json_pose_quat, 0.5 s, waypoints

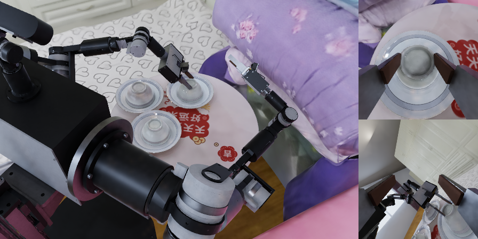R 658 -231 246, 18 92 33, 65 15 -75, 74. L 624 -72 80, 26 -58 -77, -91 -41 0, 53. Camera -252 -548 1059, 54 32 -78, 52 -85 0
{"right": {"position": [0.658, -0.231, 0.246], "rotation": [0.746, -0.562, -0.131, -0.334], "gripper": 0.074}, "left": {"position": [0.624, -0.072, 0.080], "rotation": [0.186, 0.789, -0.512, 0.285], "gripper": 0.053}}

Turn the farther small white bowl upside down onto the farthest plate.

{"right": {"position": [0.658, -0.230, 0.246], "rotation": [0.745, -0.562, -0.131, -0.334]}, "left": {"position": [0.624, -0.072, 0.078], "gripper": 0.074}}
